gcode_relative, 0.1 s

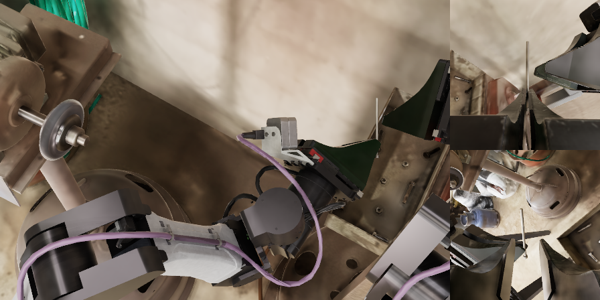R 355 -295 1227, 50 68 -53, 33 -72 -61, 29. L 326 -259 1195, 87 -47 16, -38 -42 82, 3. Camera -60 -99 1907, 45 5 -89, 11 -99 0

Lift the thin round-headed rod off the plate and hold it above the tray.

T1 G91 G1 X3.9 Y2.8 Z0.6 A-0.5 B-0.8 C0.8 S27.6
T2 G91 G1 X-0.4 Y0.0 Z0.6 A0.0 B0.0 C0.0 S0.0
